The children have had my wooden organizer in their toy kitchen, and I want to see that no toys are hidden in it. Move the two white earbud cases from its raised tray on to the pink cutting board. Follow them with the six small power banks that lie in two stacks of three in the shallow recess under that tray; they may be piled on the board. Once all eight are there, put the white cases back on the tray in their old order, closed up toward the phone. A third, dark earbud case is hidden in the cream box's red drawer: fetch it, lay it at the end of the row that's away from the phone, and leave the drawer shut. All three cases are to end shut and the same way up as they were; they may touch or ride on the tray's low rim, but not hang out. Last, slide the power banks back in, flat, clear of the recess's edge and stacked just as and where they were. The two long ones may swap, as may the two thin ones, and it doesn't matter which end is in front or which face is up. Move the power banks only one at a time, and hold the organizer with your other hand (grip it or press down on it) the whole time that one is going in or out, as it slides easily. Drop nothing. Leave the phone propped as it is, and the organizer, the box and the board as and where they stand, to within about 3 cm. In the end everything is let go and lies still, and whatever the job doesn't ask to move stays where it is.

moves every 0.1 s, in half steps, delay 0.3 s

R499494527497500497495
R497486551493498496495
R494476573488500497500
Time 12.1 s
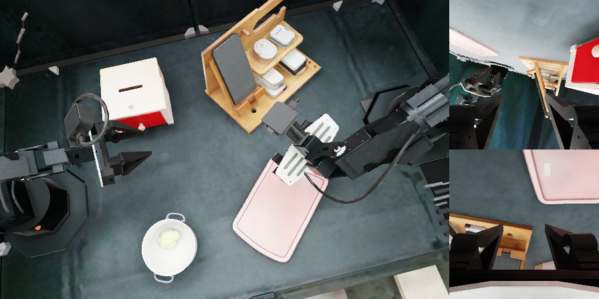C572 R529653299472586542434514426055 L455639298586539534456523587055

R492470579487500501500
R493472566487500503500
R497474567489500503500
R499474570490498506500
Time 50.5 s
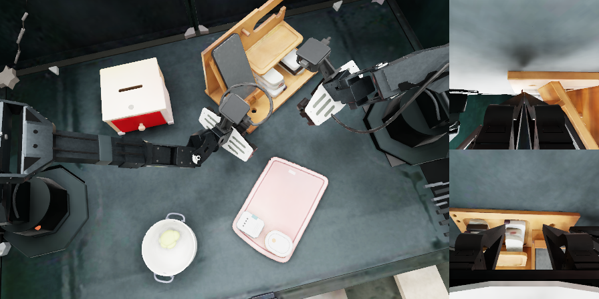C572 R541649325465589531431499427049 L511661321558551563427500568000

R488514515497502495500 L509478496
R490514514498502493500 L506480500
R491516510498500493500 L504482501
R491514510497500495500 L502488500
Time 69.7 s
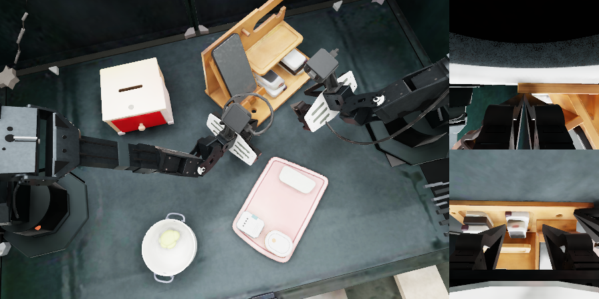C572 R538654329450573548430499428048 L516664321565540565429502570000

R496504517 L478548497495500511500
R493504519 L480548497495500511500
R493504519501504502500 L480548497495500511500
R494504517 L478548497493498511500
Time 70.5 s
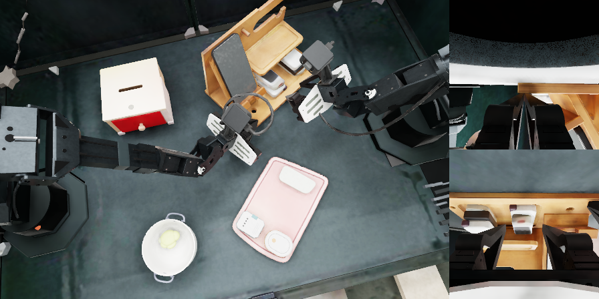C572 R536654335449570550429499430048 L516664321565540565429502570000

R501504502 L478548498493498511500
R501504504 L480548499493498511500
R501502504 L480550497495498511500
L478550497493498511500
L478550498493498511500
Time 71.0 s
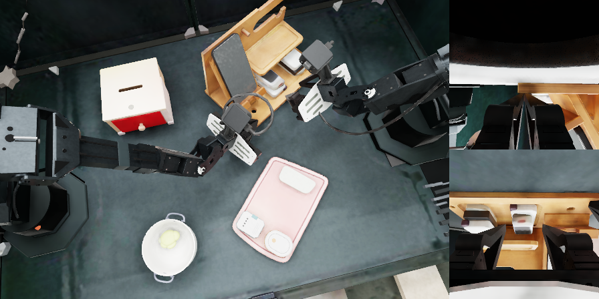C572 R536654335449570550429499430048 L516664321565540565429502570000

L478550497493498511500
L480548499493498511500
R481498512 L480548499493498511500
R461498523499500504500 L478550497493498511500
R456504534 L478552497493498511500
R464512534501498502500 L478550497493498511500
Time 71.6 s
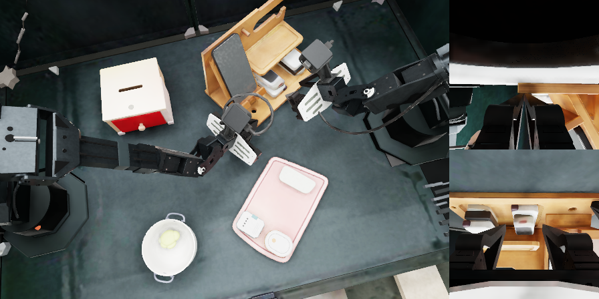C572 R536655336450570551428500430048 L516664321565540565429502570000

R477512527 L480548499493498511500
R477512517 L480548497493498511500
R478510513 L478550497493498511500
R479508511 L478550497493498511500
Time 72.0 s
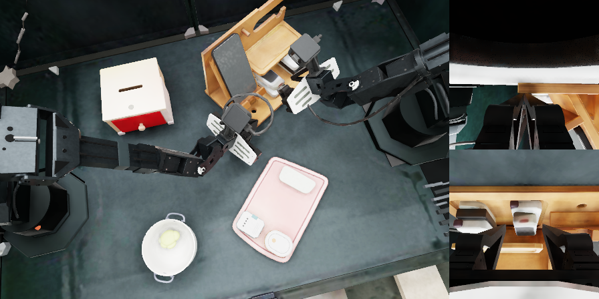C572 R531657342450570551428499431048 L516664321565540565429502570000

R481504510 L478550498493498511500
R483504508 L480548497493498511500
R484504506 L480548499493498511500
R484502504 L478550497493498511500
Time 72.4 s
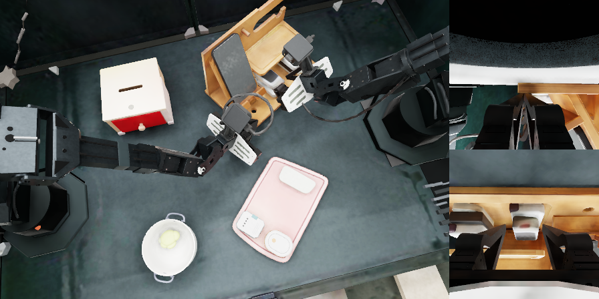C572 R529660344450570551428500430048 L516664321565540565429502570000

R484502504 L478550498493498511500
R486502505 L478548498493498511500
R489498503 L480548497493498511500
R491494502 L480550497493498511500
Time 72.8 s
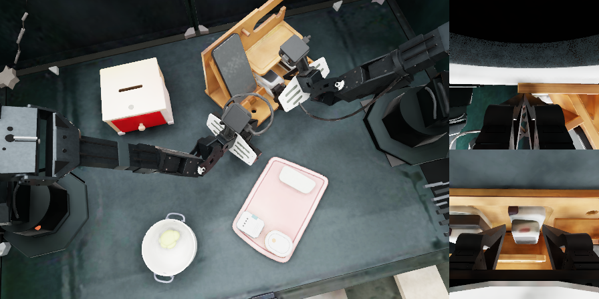C572 R528662345450571551428500430048 L516664321565540565429502570000

R492492500 L478550497493498511500
R492494500 L478548497493498511500
R494494500 L478548498493498511500
R494494500 L478548498493498511500
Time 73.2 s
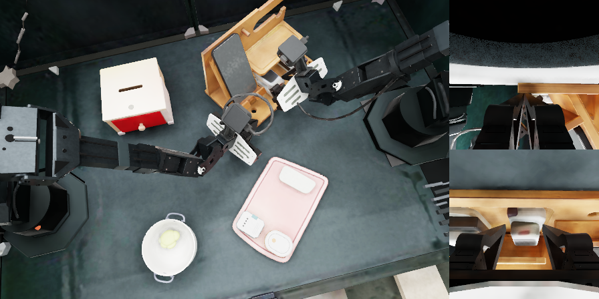C572 R527663346450570551429500430048 L516664321565540565429502570000

R496496499 L480548497493498511500
R498496500 L478548498493498511500
R500498500 L478550498493498511500
L478548498493498511500
R500498500500500500480 L480548497493498511500
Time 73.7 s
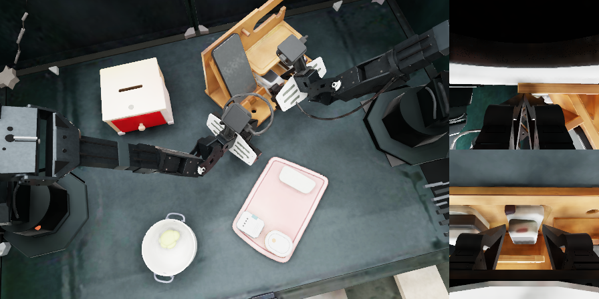C572 R526662346450570551429499430048 L516664321565540565429502570000

R500498500500500500480 L478550497493498511500
R498498500500500500489 L478550497493500511500
R498498500500500500492 L478548498493498511500
R498498500500500500492 L478548497495498511500
R500498500500500500492 L478550497495498511500
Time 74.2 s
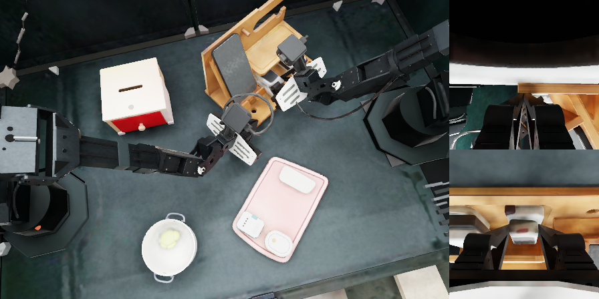C572 R526662346450570551428499430036 L516664321565540565429502570000

L478548498495498511500
L478550497493498511500
L478550498493498511500
L478550497493498511500
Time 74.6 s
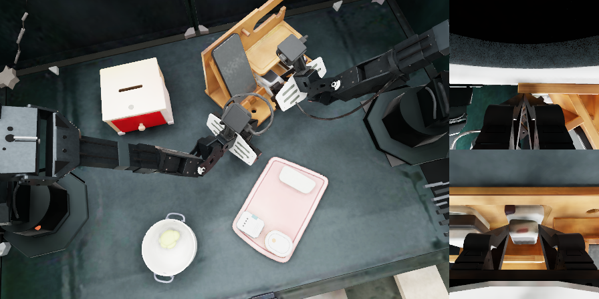C572 R526662346450570551428499430036 L516664321565539565429502570000

L478550497495498511500
R500488500 L478550497495498511500
R500478500 L478550498493498511500
R523482483 L478550498493498511500
R546490466500500498490 L478550498493498511500
R561502447 L478550497493498511500
R565508440 L478550497493498511500
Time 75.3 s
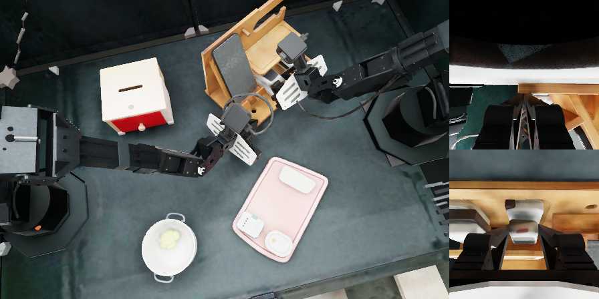C572 R527660346450570551428499430036 L516664321565539565429502570000

R565510440 L478552498495498511500
R566510443 L478552498493498511500
R558506436500498498490 L480550499493498511500
R549502430500494498490 L480550499493498511500
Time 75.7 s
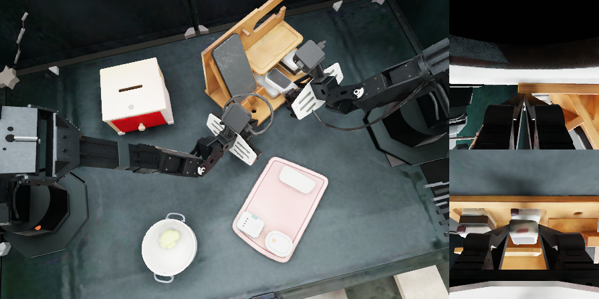C572 R535658337450570551429499430036 L516664321565539565429502570000

R537502437501494496490 L478550497493500511500
R526502437501494496490 L478550497493500511500
R513498431500492498490 L478550497495498511500
R506494421500490500490 L478552497495498511500
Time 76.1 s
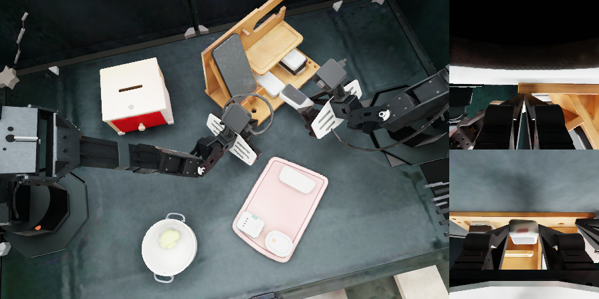C572 R543658326448570549431499428036 L516664321565539565429502570000

R500496418500490500490 L478552497493498511500
R497498417502490499490 L478552498493498511500
R496500420502490499490 L478550498495498511500
R489502423502492499490 L478550498495498511500
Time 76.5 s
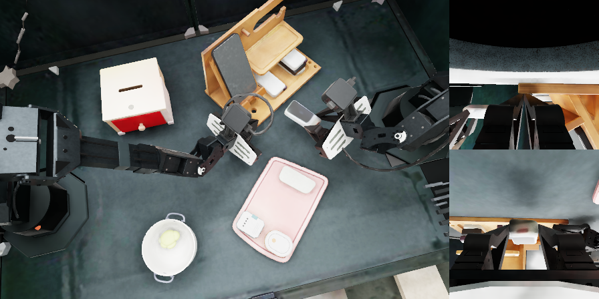C572 R545656313446571546434498425036 L516664321565539565429502571000

R483506421502492499490 L478552498493498511500
R480506425502492500490 L478552498493498511500
R480508425502492500490 L478552498493498511500
R479506422502492500490 L478550497493498511500
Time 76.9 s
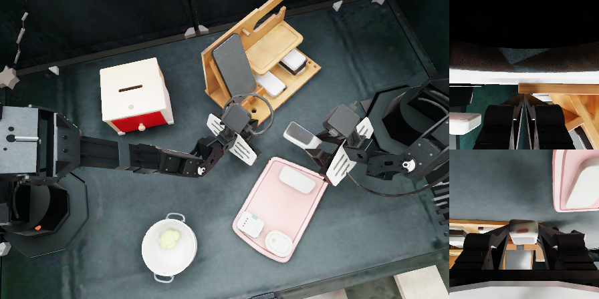C572 R543655299443571542439498421036 L516664321565539565429502571000

R478506426502494499490 L478552497493500513500
R478508424502492499490 L478550497495498513500
R477506422502492499490 L478550497495498513500
R478508424502492499490 L478550497493498511500
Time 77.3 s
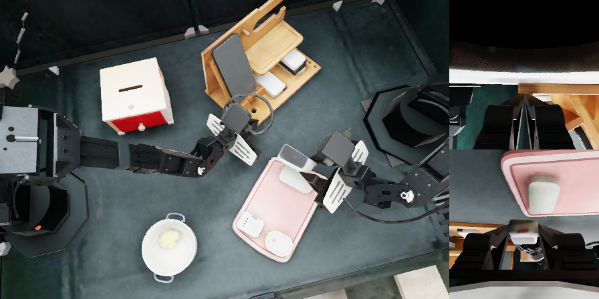C572 R539655286441570540443498418036 L516664321565539565429502570000

R483518436502492500490 L478550497493498511500
R486526451502494500490 L478550497493498511500
R489528462 L478550497493500511500
R491524469 L478550498493498511500
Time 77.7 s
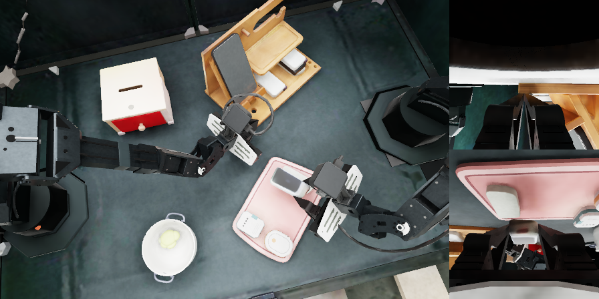C572 R535656273440571537446498416036 L516664321565539565429502570000

R494520476500496500490 L478552498495498511500
R496518483 L478552498495498511500
R499518489 L478552498493498511500
R500518492 L478550497493500511500
